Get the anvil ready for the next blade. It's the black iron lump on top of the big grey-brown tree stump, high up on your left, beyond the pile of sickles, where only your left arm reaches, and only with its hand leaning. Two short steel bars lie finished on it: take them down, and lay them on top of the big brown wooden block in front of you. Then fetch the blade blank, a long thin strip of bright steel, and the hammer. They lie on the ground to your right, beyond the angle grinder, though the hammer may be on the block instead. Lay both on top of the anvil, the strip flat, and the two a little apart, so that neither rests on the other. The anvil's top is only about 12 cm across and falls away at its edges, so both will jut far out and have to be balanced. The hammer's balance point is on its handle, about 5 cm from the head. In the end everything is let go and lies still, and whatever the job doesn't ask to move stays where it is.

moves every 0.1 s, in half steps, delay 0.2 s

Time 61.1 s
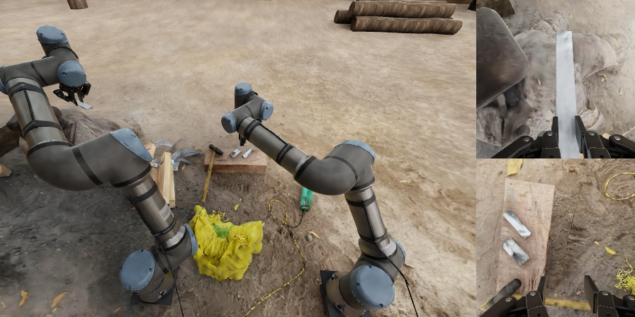C549 R506687438500600500512500401048 L311625436459590515547507588023

L386422399516436515490
L411438417511448512490
L437456439508464508490
L459472461505476505490
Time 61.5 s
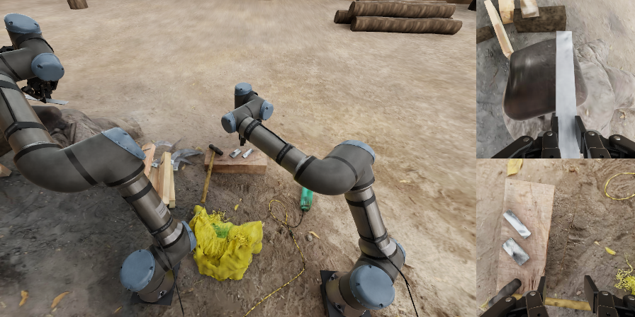C549 R506687438500600500512500401048 L295614423450586508518502598023

L476486477503486503490
L487494489500494502490
L493500496
L496502499
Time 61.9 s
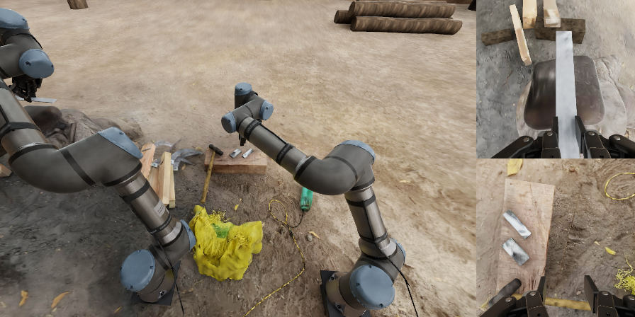C549 R506687438500600500512500401048 L291610418447585505508500600023

L496502501
L496502501
L498502500
L498504500
L498504500
L498504500
L498504500
L498504500
L498504500
L493512496
L489520490
L484528487500500498490
L483530484
L485530481501498498490
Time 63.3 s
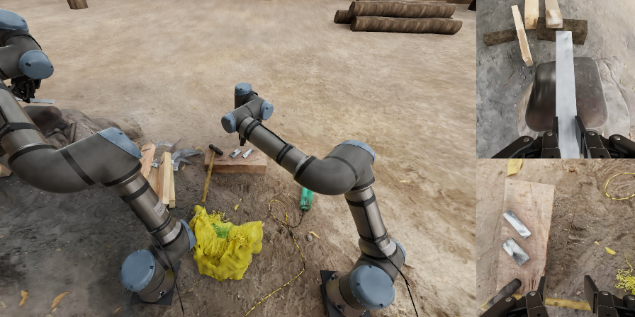C549 R506687438500600500512500401048 L290612417447585504508501600023

L485532481
L484532479501498498490
L484532479
L482532480501500498490
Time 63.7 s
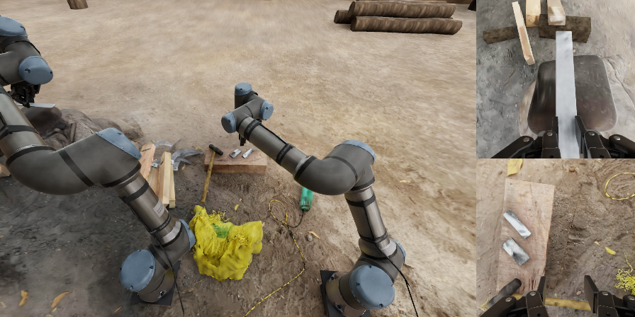C549 R506687438500600500512500401048 L288616415448586504508500600023

L483532482
L485534483501500496490
L488534485
L491534488
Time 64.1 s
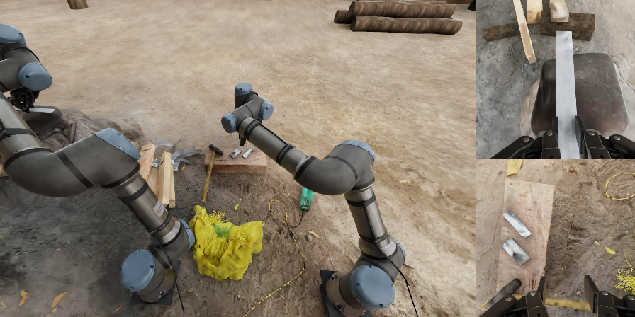C549 R506687438500600500512500401048 L285621413449586504507500600023

L494534493
L497530495
L500526498
L500518498
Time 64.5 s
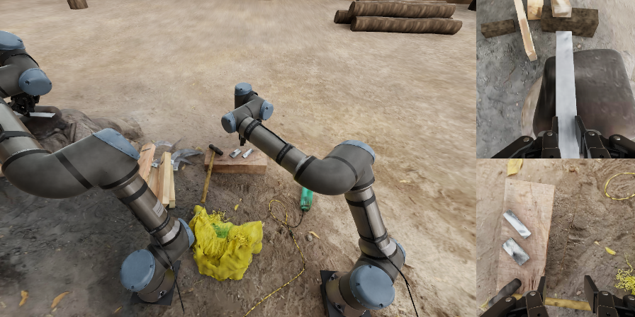C549 R506687438500600500512500401048 L284625412450587504507500600023

L502512500
L502504500500500500524
L502500500500500500524
L502498500500500500524
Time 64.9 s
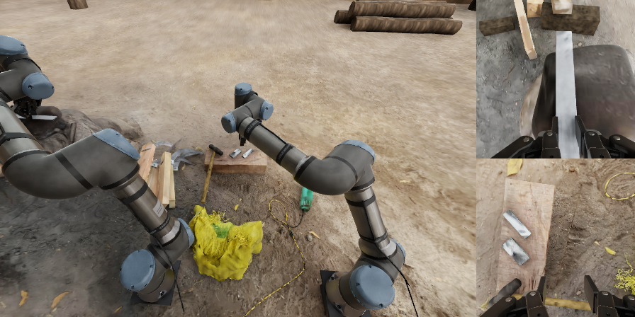C549 R506687438500600500512500401048 L284628411451587504507500600023

L502496500500500500524
L502496500500500500522
L502496500500500500507
L502496500
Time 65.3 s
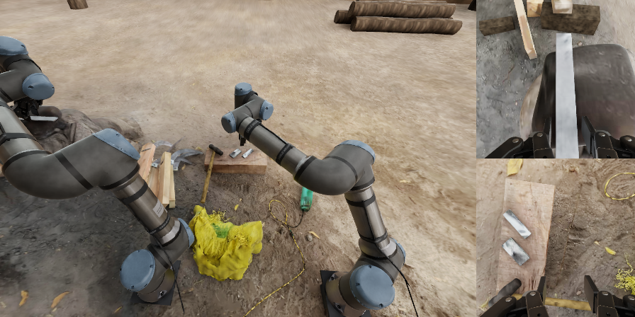C549 R506687438500600500512500401048 L284628411451587503507500600047

hold
L500496502
L500494502
L500484502
L500476502
L502468501
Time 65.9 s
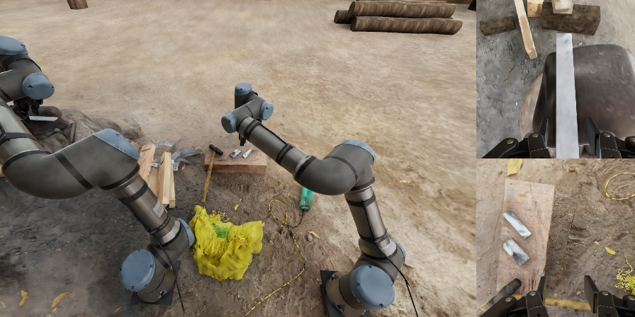C549 R506687438500600500512500401048 L284627411451587503507500600047

L505464503
L507462504
L510462506
L514462507
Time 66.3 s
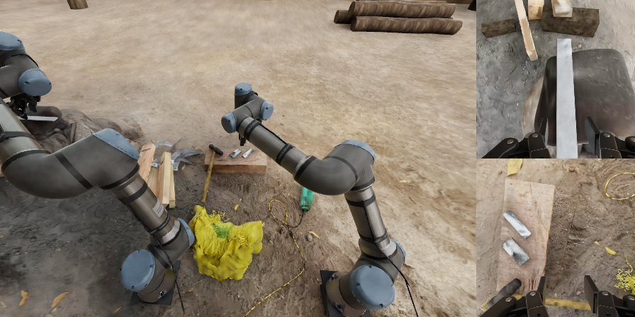C549 R506687438500600500512500401048 L284623411450587503507500600047

L517464508
L519464510
L521466509
L523466509
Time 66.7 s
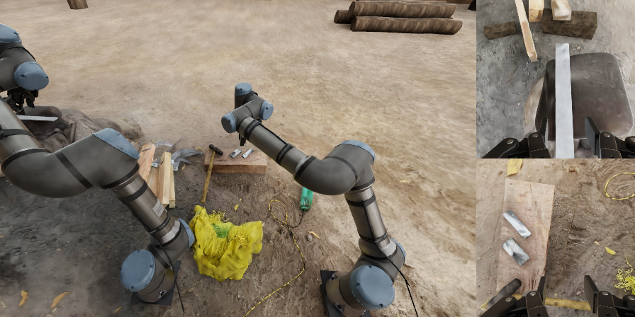C549 R506687438500600500512500401048 L286618412450587503507500600047

L523466511
L521470509
L521472509
L514482507
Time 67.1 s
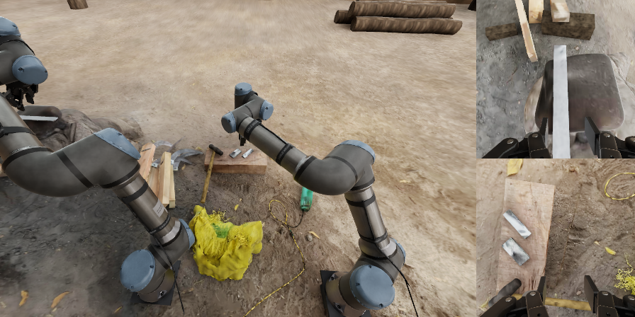C549 R506687438500600500512500401048 L289614413450587503507500600047

L510488506
L505494505
L503498503
hold
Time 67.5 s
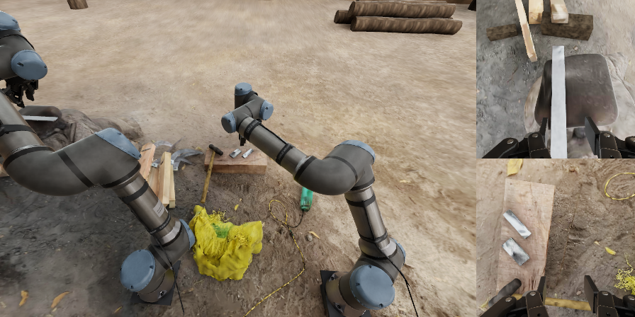C549 R506687438500600500512500401048 L290611413450587503507500600047

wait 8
L502506508500502500500
L509520527500508500500
L521542559500516500500
L539572597502524500500
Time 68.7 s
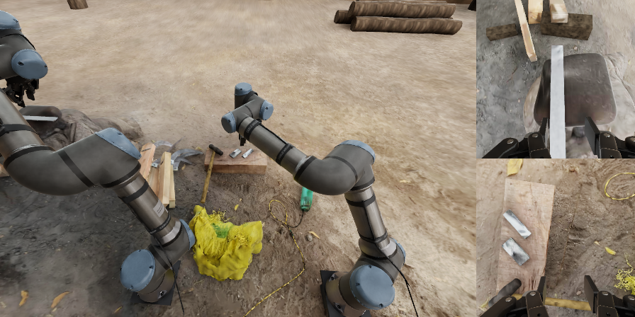C549 R506687438500600500512500401048 L291612414450587504508500600047

L561602635502534500500
L588634670502544500500
L620664699502554500500
L602634660502544500500
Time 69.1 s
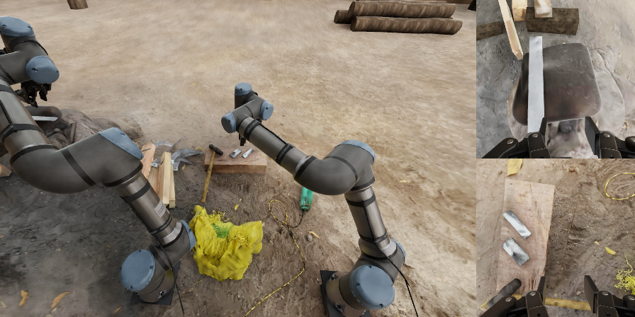C549 R506687438500600500512500401048 L296621426451587509518500598047

L632654671502550501500
L665674679502558501500
L639642642502546501500
L679670653502556501500
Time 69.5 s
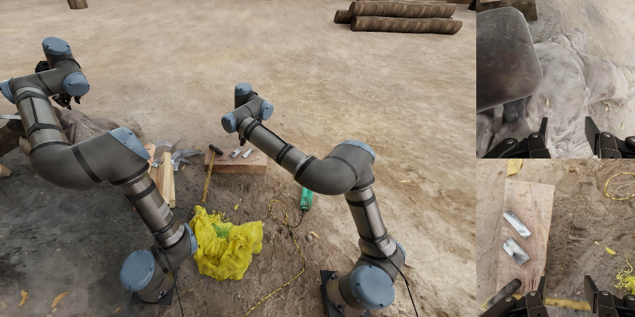C549 R506687438500600500512500401048 L310639448454587520538499592047

L639626609502542501500
L683658621502552501500
L644620588502540501500
L696654599502550501500
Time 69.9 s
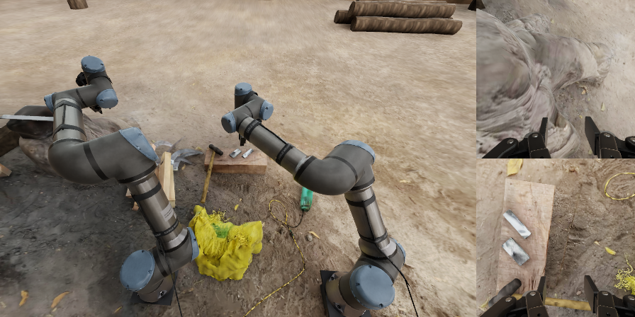C549 R506687438500600500512500401048 L329657465459586530557498582047

L654620572502540501500
L709652577502552501500
L665618555502540501500
L720650554502552501500
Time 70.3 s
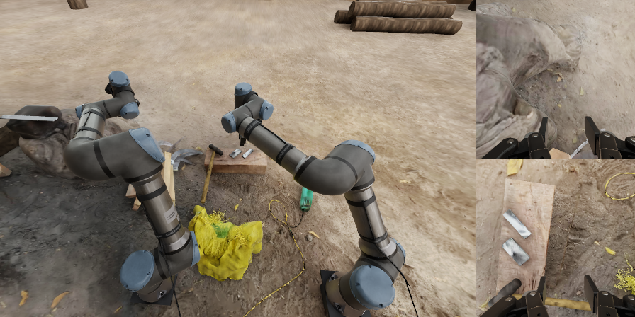C549 R506687438500600500512500401048 L349673476465585538571498570047

L672614535502540501500
L724644528505552503500
L673610516503540503500
L722634504505550503500
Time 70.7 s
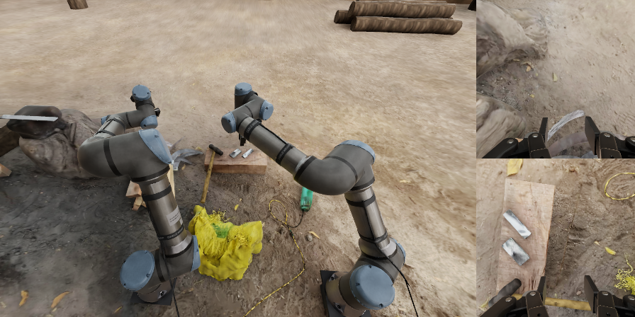C549 R506687438500600500512500401048 L372689482472585545583497556047

L760650486505558503500
L716624483505548503500
L742634462505554503500
L675596466505540503500
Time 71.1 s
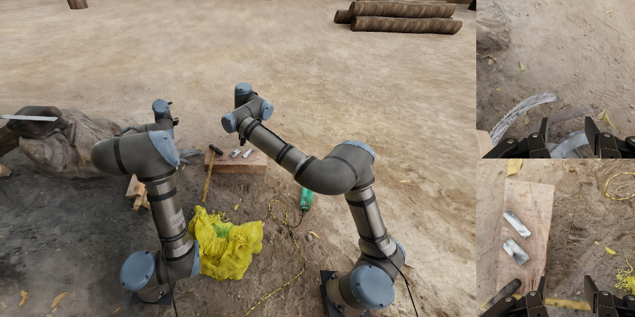C549 R506687438500600500512500401048 L400705483482584552593498537047

L697604448505546503500
L709608431507548502500
L723610413507552502500
L677586424505542503500
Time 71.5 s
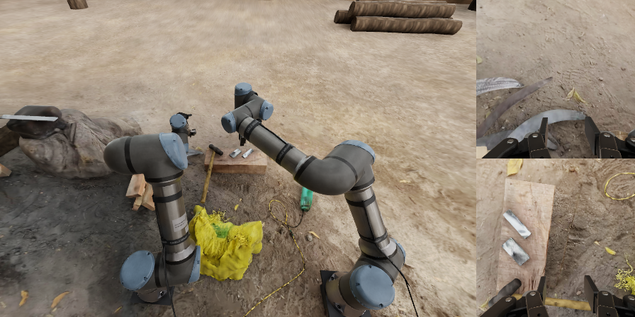C549 R506687438500600500512500401048 L423718478491582556598498519047

L663578420505540503500
L643566423505536503500
L624556427505532503500
L596544441504524501500
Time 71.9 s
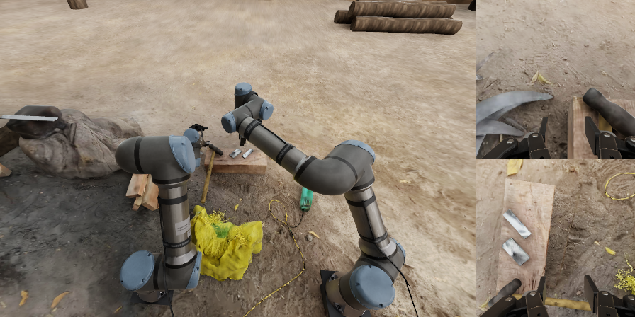C549 R506687438500600500512500401048 L446729469500581559600499500047

L563530457502516501500
L537518474502510500500
L519510485
L511504493
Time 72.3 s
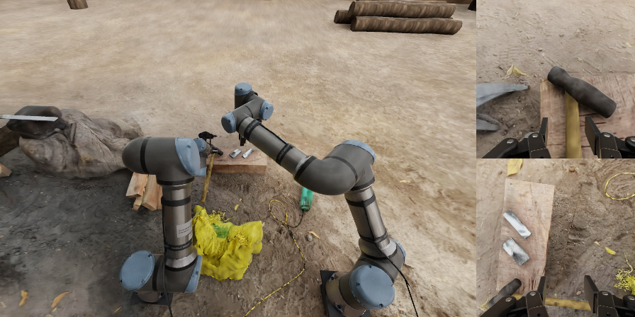C549 R506687438500600500512500401048 L457734462506580560600500491047

L505502497
hold
hold
hold
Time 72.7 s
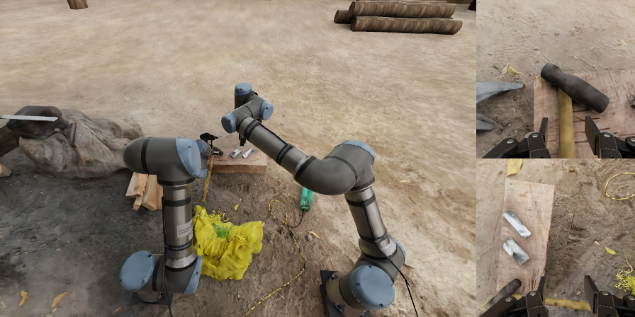C549 R506687438500600500512500401048 L458734461507580560599500490047

hold
L501510506
L503518512
L504528517
L506532523
L506536523
L504538524
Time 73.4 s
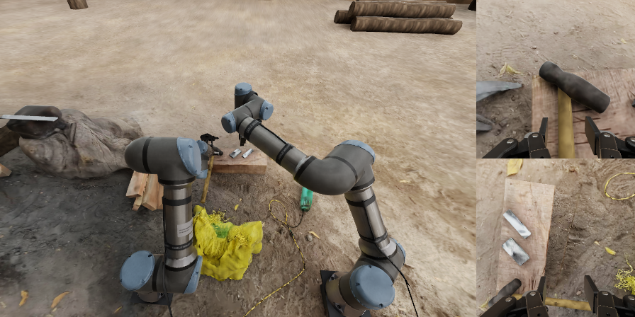C549 R506687438500600500512500401048 L459737462507580560599500489047

L502540518
L501540512
L500536508
L499532504
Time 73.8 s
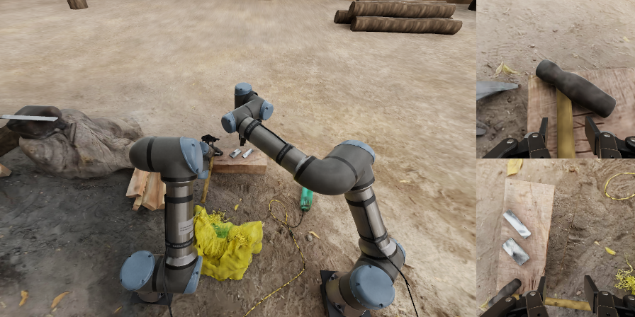C549 R506687438500600500512500401048 L459742465507580560599499489047

L499524504
L499516502
L499510502500500502460
L499504502500500502460
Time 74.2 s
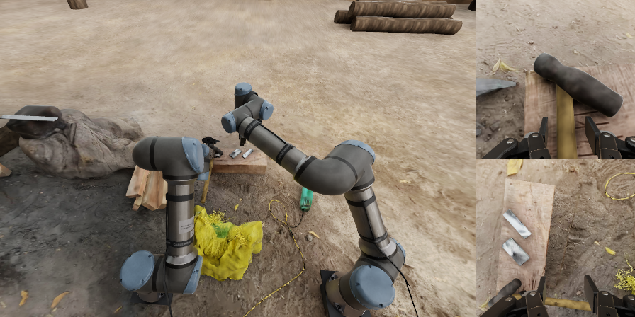C549 R506687438500600500512500401048 L459746465507580560599499489047

L499500502500500500460
hold
L499496502500500500463
L499494502500500500477
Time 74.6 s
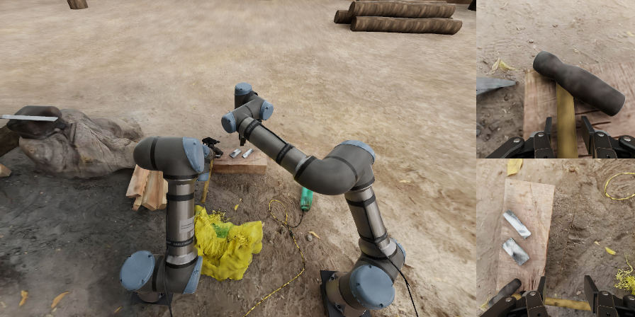C549 R506687438500600500512500401048 L459746465507580560599500489023

L500490502500500500478
L500488502500500500478
L500478502
L499468502
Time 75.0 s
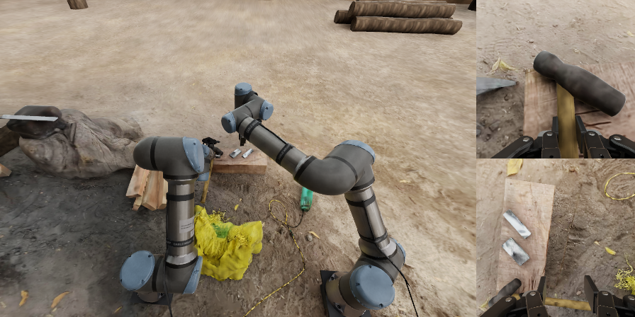C549 R506687438500600500512500401048 L459746465507580559599500489023

L499458504
L499452504
L499448502
L499448502
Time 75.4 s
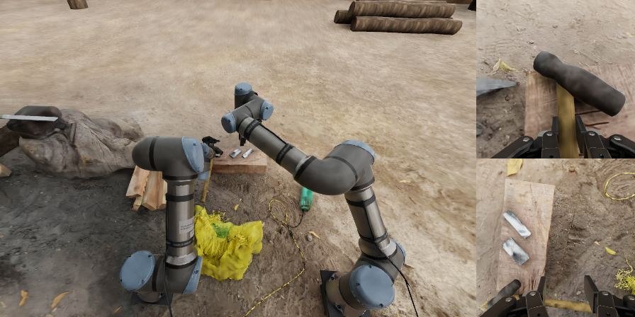C549 R506687438500600500512500401048 L459743465507580559599500489023

L499446502
L499448502
L499448504
L499448504
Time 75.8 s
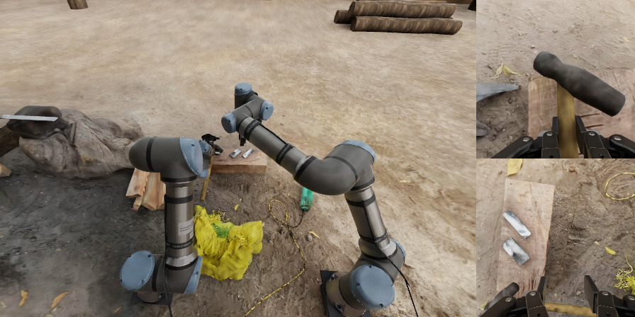C549 R506687438500600500512500401048 L459738465507580559599500489023

L499450504
L499454504
L499462504
L499472504
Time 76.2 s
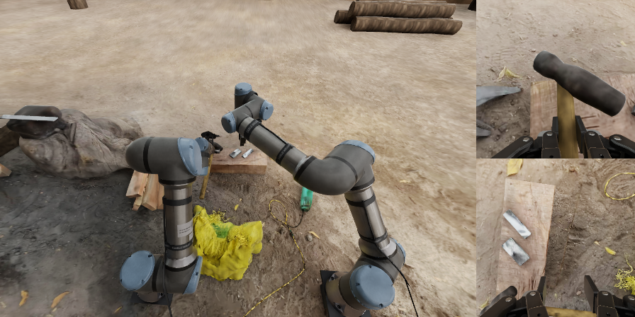C549 R506687438500600500512500401048 L459733465507580559599500489023

L499480504
L499484504
L499486504
L499488504
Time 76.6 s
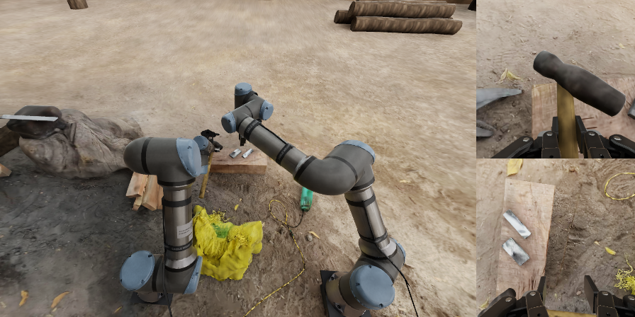C549 R506687438500600500512500401048 L459731465507580559599500489023

L499492504
L499496502
hold
hold
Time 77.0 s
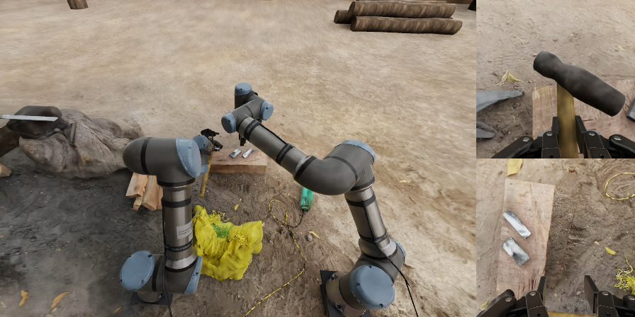C549 R506687438500600500512500401048 L459730465507580560599500489023

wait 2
L491500506
L467490525498492500490
L426472552498484500490
L376450581496472501490
L319424608496458501490
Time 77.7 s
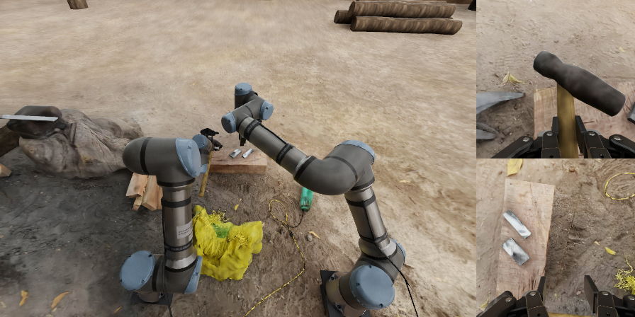C549 R506687438500600500512500401048 L457729467506580560600500490023

L261396624494448501490
L300412598496456501490
L259388598496448501490
L319414566496462501490
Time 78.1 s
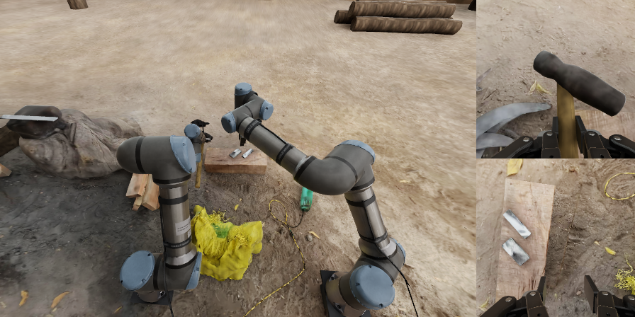C549 R506687438500600500512500401048 L435719480495581558600500508023

L265382567496452501490
L318408548498462500490
L253370544496450501490
L307398528498460500490
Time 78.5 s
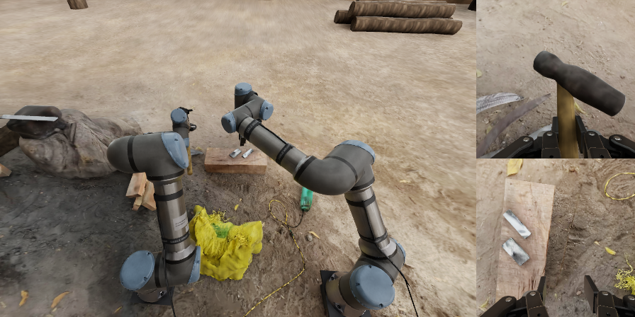C549 R506687438500600500512500401048 L410708489485582555597501526023

L240358516496448501490
L298388508498460500490
L235346486496446501490
L294378484498458500490
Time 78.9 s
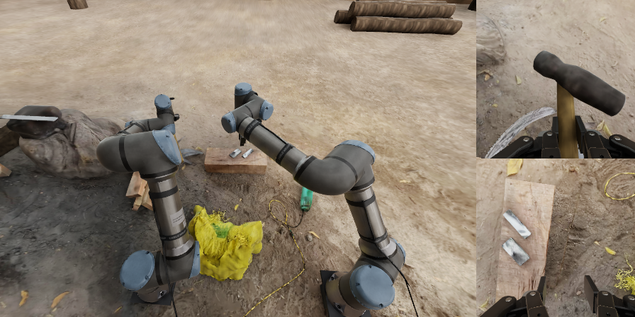C549 R506687438500600500512500401048 L384694493475583550590501543023

L237338455498446500490
L298374458498458500490
L248336425499446502490
L308372435499458502490
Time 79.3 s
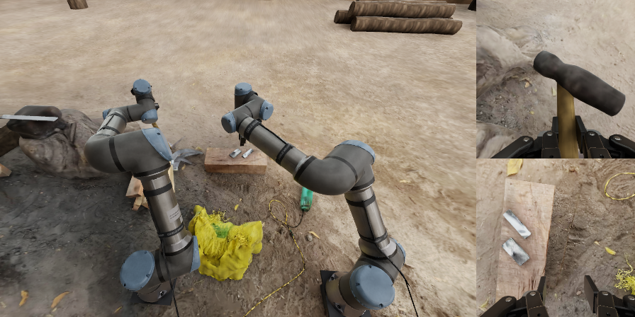C549 R506687438500600500512500401048 L356677490465583544580502560023

L266336398499448502490
L322374415499460502490
L287340376499450502490
L341378400499462502490
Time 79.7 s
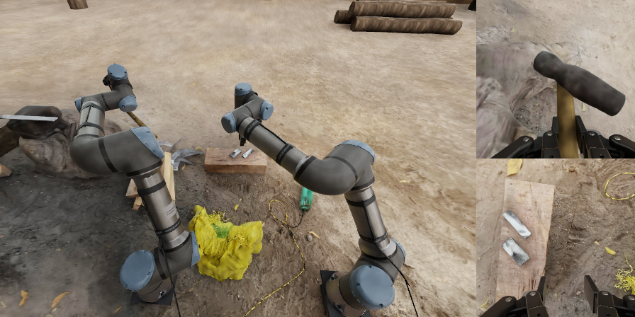C549 R506687438500600500512500401048 L330660481457583535567503575023

L314350361499452502490
L361384391499464502490
L344362356499456502490
L340348330499452502490
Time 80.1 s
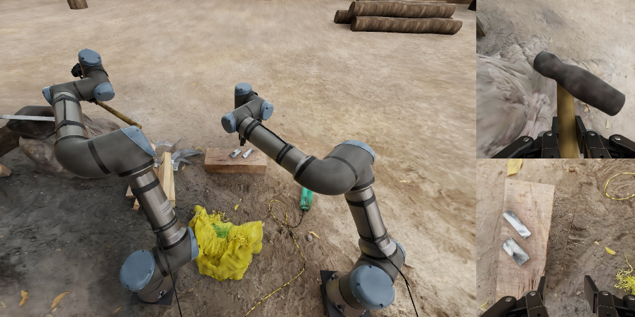C549 R506687438500600500512500401048 L308644468450583526552504585023

L374378359499460502490
L376372346499458502490
L394384349499462502490
L409394358499466502490
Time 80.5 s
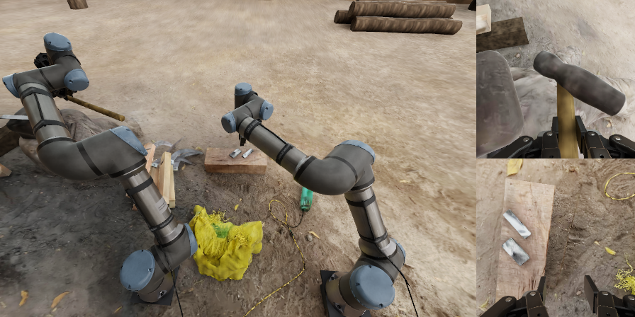C549 R506687438500600500512500401048 L291628450446582517536505593023

L429416384499472502490
L453442419499480502490
L473466451499488502490
L487482472498494500490
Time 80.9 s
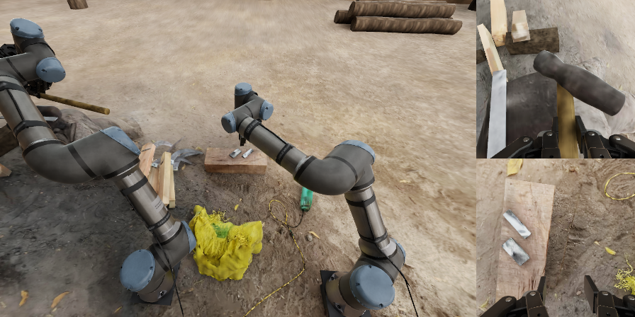C549 R506687438500600500512500401048 L281616435443582509524506597023

L493492487
L496496493
L497500497
L498504499
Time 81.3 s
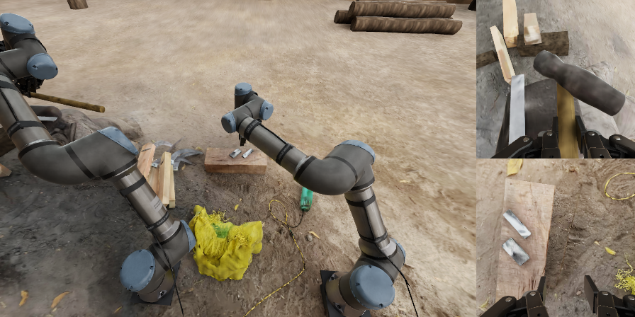C549 R506687438500600500512500401048 L279613432443582507521506598023

L498506500
L498506500
L498506500
L498504500
L498504500
L498504500
L498506500
L498506500
L498506500
L493514496
L485522491499500496490
L480530486499500494490
L477532483498500492490
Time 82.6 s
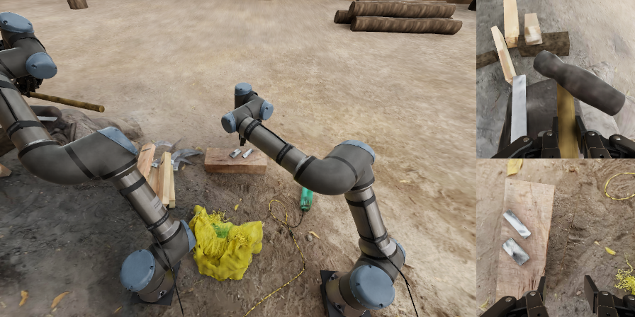C549 R506687438500600500512500401048 L279614431443582507521506598023

L477534481498500492490
L477536481498500492490
L477540483498500492490
L477542483498498492490
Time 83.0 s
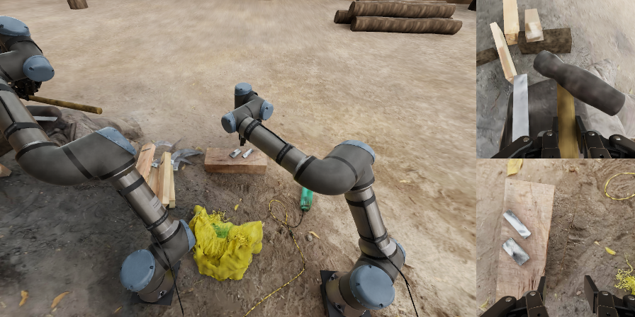C549 R506687438500600500512500401048 L276617429445584506521506598023

L483542488499498494490
L488542493
L493540496
L495534497
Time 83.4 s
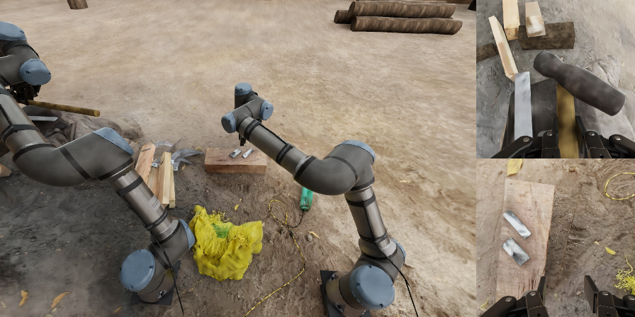C549 R506687438500600500512500401048 L274622428448585505521506598023

L500522498
L500516498
L500510500500500500522
L500504500500500500522
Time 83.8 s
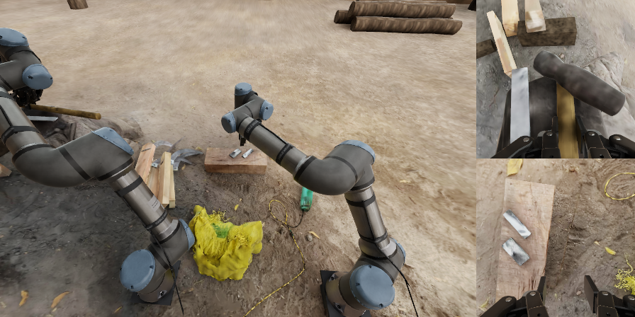C549 R506687438500600500512500401048 L273626427448585505521507598023

L500502500500500500522
L500500500502500500522
L500500500500500500521
L500502500500500500505
